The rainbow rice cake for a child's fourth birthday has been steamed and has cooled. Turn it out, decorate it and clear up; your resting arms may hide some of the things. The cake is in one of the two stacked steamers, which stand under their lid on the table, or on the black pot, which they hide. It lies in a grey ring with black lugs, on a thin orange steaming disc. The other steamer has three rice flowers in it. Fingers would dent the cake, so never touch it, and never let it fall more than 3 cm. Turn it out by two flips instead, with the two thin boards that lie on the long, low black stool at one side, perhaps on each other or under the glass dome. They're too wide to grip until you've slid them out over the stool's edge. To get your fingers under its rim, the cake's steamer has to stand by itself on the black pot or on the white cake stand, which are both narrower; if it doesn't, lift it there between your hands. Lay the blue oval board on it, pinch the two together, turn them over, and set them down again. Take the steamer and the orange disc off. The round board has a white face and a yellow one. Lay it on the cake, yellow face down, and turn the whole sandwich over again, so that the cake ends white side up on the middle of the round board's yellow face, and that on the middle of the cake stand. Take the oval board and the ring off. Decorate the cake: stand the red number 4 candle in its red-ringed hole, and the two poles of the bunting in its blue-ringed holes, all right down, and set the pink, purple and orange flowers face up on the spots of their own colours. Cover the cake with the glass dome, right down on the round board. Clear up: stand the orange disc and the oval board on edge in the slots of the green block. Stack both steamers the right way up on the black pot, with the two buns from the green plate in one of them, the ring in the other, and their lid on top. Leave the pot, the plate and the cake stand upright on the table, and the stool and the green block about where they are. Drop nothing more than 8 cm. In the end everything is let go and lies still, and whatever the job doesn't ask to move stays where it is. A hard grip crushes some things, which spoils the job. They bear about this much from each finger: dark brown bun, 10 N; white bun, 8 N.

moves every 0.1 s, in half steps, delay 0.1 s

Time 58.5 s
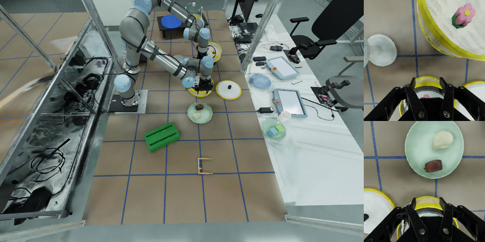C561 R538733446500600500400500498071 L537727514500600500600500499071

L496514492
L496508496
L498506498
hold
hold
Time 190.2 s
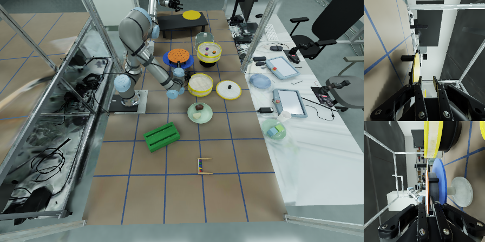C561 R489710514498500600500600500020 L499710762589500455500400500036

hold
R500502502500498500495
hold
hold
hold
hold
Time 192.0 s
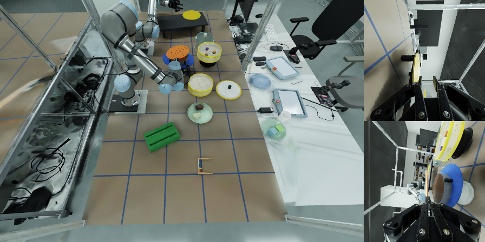C561 R487692502498508600519598493003 L499710762589500455500400500036

R477422378466500452497
R483440406472500464497
R488460436480500476497
R494476464488500486497
R496488482494500494497
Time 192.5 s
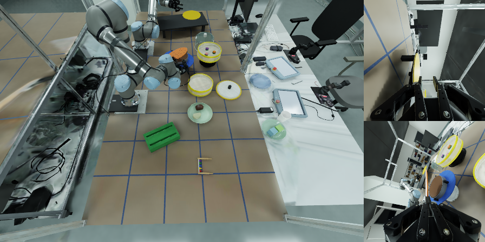C561 R484682486501522597539590479003 L499710762589500455500400500036

R498492492
R500496496
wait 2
R506502482496502494497
R518510434484502484497
R531524360466502470497
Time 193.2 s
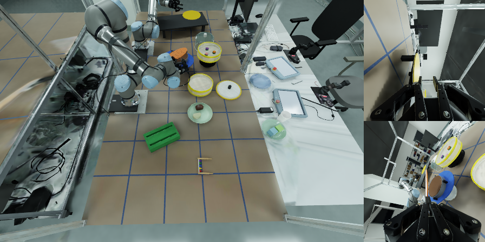C561 R484681484501524597541588477003 L499710762589500455500400500036

R543538266442502456497
R535534290448502462497
R530540212426502460497
R519530274442504472497
R502530186420506472497
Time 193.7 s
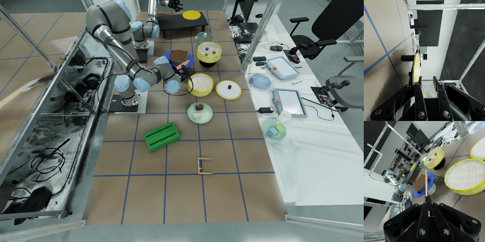C561 R489686456508547588556571457003 L499710762589500455500400500036

R497520252438506480497
R468514160414510483497
R468508234434510488497
R428494154414516495497
R436490232434514498497
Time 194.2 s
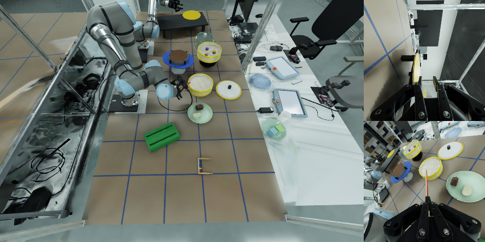C561 R488689413518574564560544433003 L499710762589500455500400500036

R447488302450510500497
R411470255438516506497
R372452213428520512497
R387456255438518512497
R409462319454514510497
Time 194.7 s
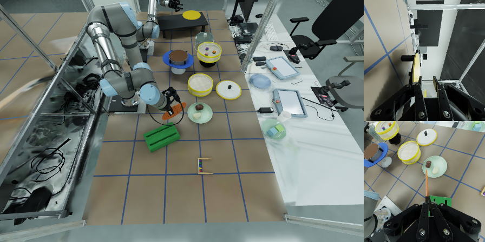C561 R477687373520592534554519418003 L499710762589500455500400500036

R403456331456516512497
R413460361464514510497
R431466394472510508497
R452476430480506506497
R472486462488504504497
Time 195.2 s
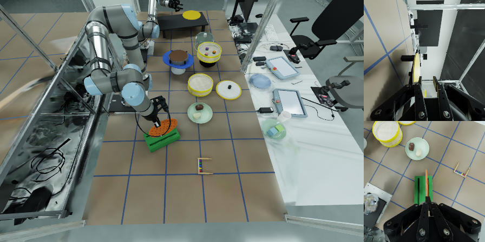C561 R463681348516598512547503412003 L499710762589500455500400500036

R486492480494502502497
R494494490
R498496496
R498496498
hold
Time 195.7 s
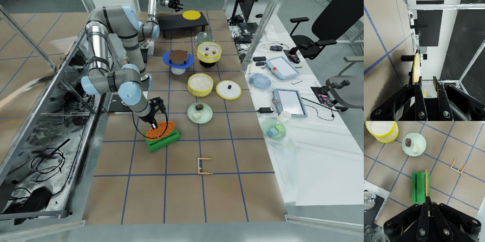C561 R460680345515598508546501411003 L499710762589500455500400500036

hold
R500510500
R500522500
R502534502
R502544502
R502540504
R502536502
R502532502
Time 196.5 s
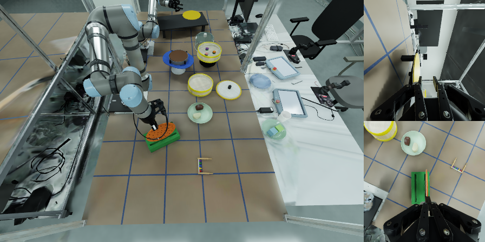C561 R461684345515599508546500411003 L499710762589500455500400500036

R502530502
R502528502
R502528502
R500526502
R500532502
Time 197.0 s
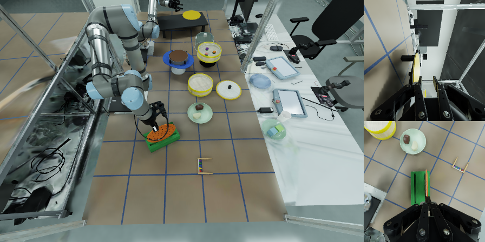C561 R461688345515599508546500411003 L499710762589500455500400500036

R500538502
R500544502
R500550502
R500552502
R500552502
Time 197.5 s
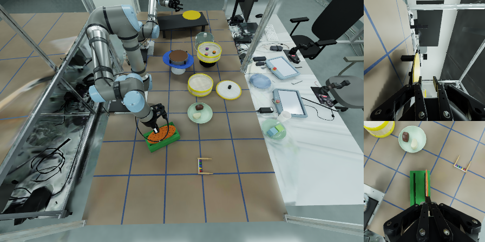C561 R461693345515599508546500411003 L499710762589500455500400500036

R502542502
R502538502
R502534502
R500524502
R500518502
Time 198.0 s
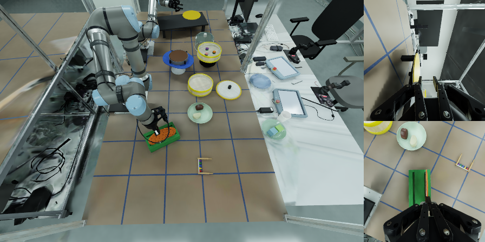C561 R461699345515599508546500411003 L499710762589500455500400500036

R500510502502500500527
R500506502502500500527
R500506502502500500527
R500506502502500500527
R500504502502500500513
